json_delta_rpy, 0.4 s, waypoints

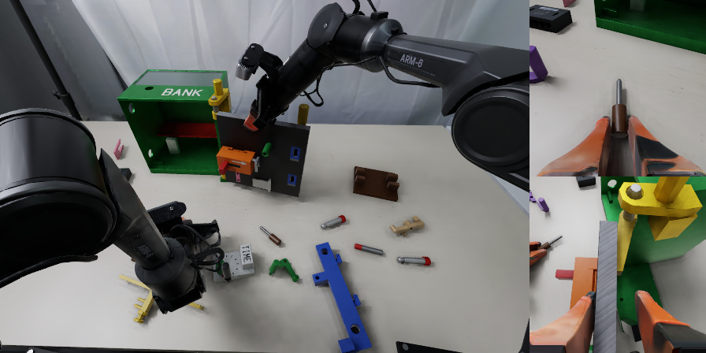R 432 13 213, 23 58 -78, 95 -29 7, 35. L 307 189 14, 81 35 -47, 40 -92 0, 13. Camera -14 -12 481, 72 0 -70, 0 -100 0

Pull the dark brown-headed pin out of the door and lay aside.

{"right": {"position": {"x": -10.2, "y": -3.5, "z": -9.1}, "rotation": {"roll": -0.8, "pitch": 3.7, "yaw": 0.3}}, "left": {"grip": 0.00}}
